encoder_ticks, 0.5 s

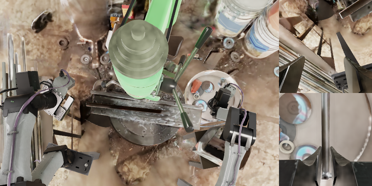R joints 1 166 90 25 12 15, 513 -324 -248, 60 -20 -77, -30 -95 0, 15. L joints 26 66 53 -61 18 46, 199 376 133, 38 -16 -91, -38 -92 0, 75. Camera 119 24 965, 25 8 -96, 29 -96 0
2060,3941,3067,2328,2186,2217,15,2347,2793,2651,1352,2258,2574,75

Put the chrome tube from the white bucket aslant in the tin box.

2029,3752,2964,2076,2141,2416,0,2347,2793,2651,1352,2258,2574,76
